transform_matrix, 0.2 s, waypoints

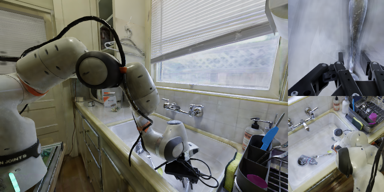R 655 -197 18, 21 -14 -97, -57 79 -24, 30. Camera 240 -533 566, 44 88 -18, 90 -44 0
matrix: -0.795 -0.571 0.207 0.655 -0.602 0.786 -0.140 -0.197 -0.083 -0.236 -0.968 0.018; gripper: 0.030

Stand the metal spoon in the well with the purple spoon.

matrix: -0.796 -0.568 0.207 0.653 -0.599 0.789 -0.139 -0.197 -0.084 -0.235 -0.968 0.018; gripper: 0.027
